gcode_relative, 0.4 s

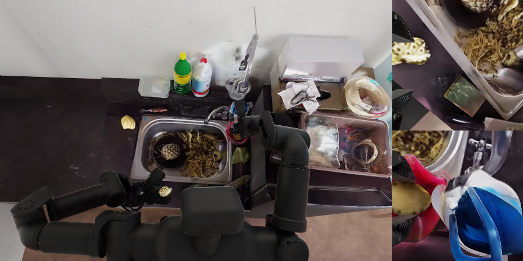R 535 -188 82, 29 -4 -96, 15 -98 8, 51. L 194 176 96, 16 -39 -91, -70 -69 18, 69. Camera 34 34 1329, 37 0 -93, 3 -100 1

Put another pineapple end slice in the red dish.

T1 G91 G1 X2.5 Y0.3 Z-18.0 A2.8 B2.8 C-1.0 S47.6
T2 G91 G1 X0.0 Y0.0 Z0.0 A0.0 B0.0 C0.0 S70.0
